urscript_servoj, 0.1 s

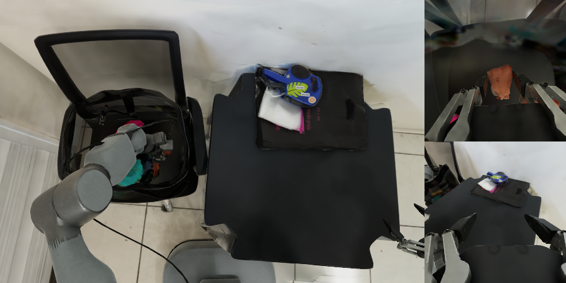R joints -131 51 108 120 51 -33 -54, 303 -443 207, 74 34 -58, 40 -92 -2, 100. L joints 155 67 -50 -58 -74 -5 31, 534 254 -195, 6 -22 -97, -99 -14 -3, 50. Camera 345 87 894, 21 -3 -98, 1 -100 3
servoj([-2.2865, 0.8926, 1.8906, 2.0984, 0.8917, -0.5678, -0.9404]) # right
rq_move(0) # right
servoj([2.7042, 1.1764, -0.8731, -1.0119, -1.2977, -0.0893, 0.5469]) # left
rq_move(128) # left

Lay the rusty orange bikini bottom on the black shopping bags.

servoj([2.6494, 1.1570, -0.8635, -1.0663, -1.2903, -0.0801, 0.5468]) # left
rq_move(136) # left
